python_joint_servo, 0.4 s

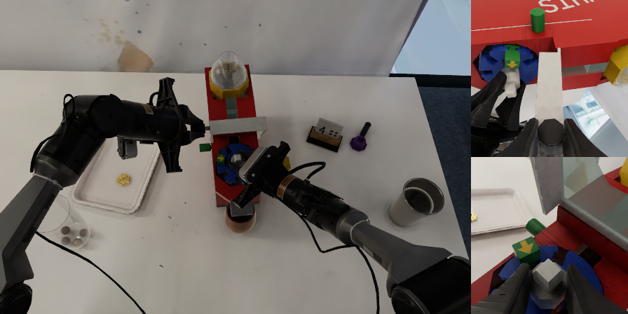R joints 22 98 -48 -42 -30 19, 382 -27 172, 64 68 -37, 76 -62 18, 26. L joints -23 94 -93 -26 56 -103, 384 59 287, 42 -54 -73, 90 11 43, 19. Camera -5 -18 854, 50 0 -86, 2 -100 1
right.servo_j([0.379, 1.707, -0.837, -0.733, -0.519, 0.334])
right.gripper.move(0.026)
left.servo_j([-0.402, 1.649, -1.617, -0.459, 0.979, -1.799])
left.gripper.move(0.019)

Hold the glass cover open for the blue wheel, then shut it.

right.servo_j([0.391, 1.739, -0.841, -0.676, -0.529, 0.281])
right.gripper.move(0.016)
left.gripper.move(0.013)
